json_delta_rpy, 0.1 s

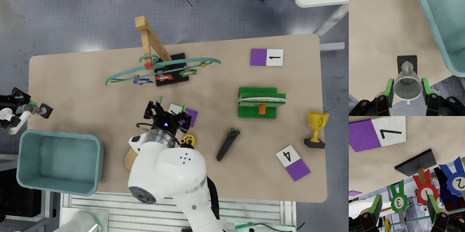R 552 -63 129, 68 -4 -73, 33 91 26, 79. L 531 482 142, 0 0 -100, -87 49 0, 49. Camera 467 -210 860, 5 19 -98, 1 -98 -19

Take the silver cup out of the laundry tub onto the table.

{"right": {"position": {"x": -0.9, "y": 2.1, "z": -0.5}, "rotation": {"roll": 0.4, "pitch": 0.3, "yaw": -0.5}, "grip": 0.90}, "left": {"position": {"x": 2.3, "y": -0.8, "z": -6.8}, "rotation": {"roll": 0.2, "pitch": 0.0, "yaw": -0.1}, "grip": 0.11}}
